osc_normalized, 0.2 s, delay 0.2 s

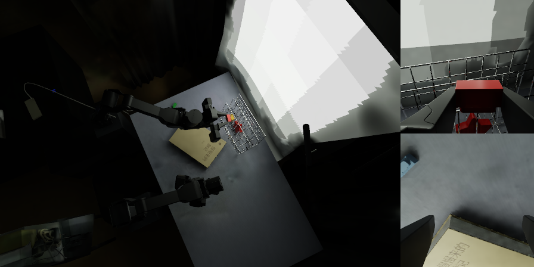R 315 -242 93, 16 25 -95, -85 52 0, 68. L 534 -58 203, 94 -20 -28, -21 -98 -1, 28. Camera 293 -323 1193, 11 24 -96, 91 -42 -1

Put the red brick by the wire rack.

[0.000, 0.000, 0.000, 0.000, 0.000, 0.000, -0.61, 0.050, 0.007, -0.051, 0.000, -0.022, 0.015, 1.00]
